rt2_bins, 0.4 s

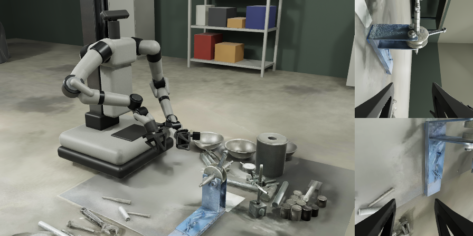R 466 -206 266, 52 -7 -85, 84 -11 53, 45. L 464 38 193, 82 -57 -4, 4 -1 100, 45. Base. Camera 1324 -1382 947, -51 79 -34, 84 55 0

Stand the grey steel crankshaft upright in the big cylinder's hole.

0 128 128 128 128 128 128 127 128 128 128 128 128 128 128 143 123 129
